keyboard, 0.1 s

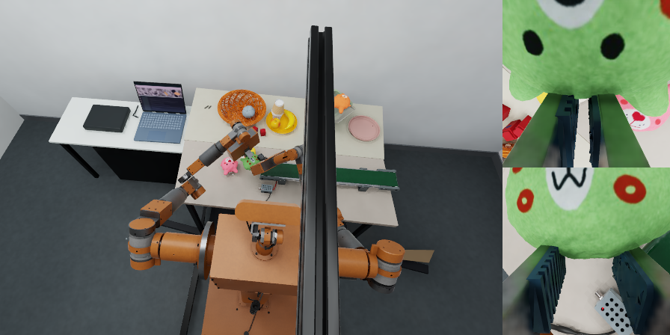R 42 1198 671, -46 85 26, 77 23 60, 29. L -7 1197 738, 16 98 8, -78 18 -60, 6. Camera 1353, 1 87 49, 100 -1 0

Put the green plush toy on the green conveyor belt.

R> d18 w2 q2 x1 L> d15 s1 q2 x1
